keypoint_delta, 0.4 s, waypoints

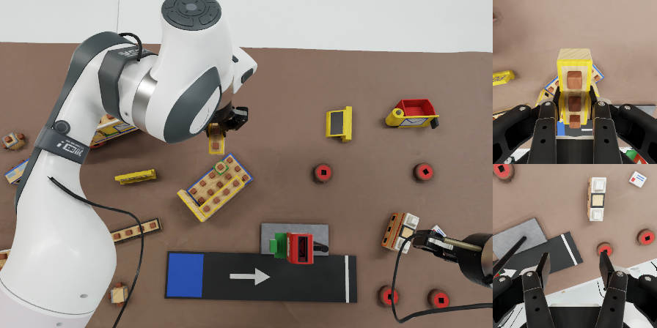R 355 588 -65, 0 100 1, 91 0 -41, 57. L -50 674 176, 1 99 -17, 100 -2 -2, 32. Camera 878, 2 99 15, 100 -2 0

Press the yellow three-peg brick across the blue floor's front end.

R500500500496500502504500498 L529517461486498504553497485
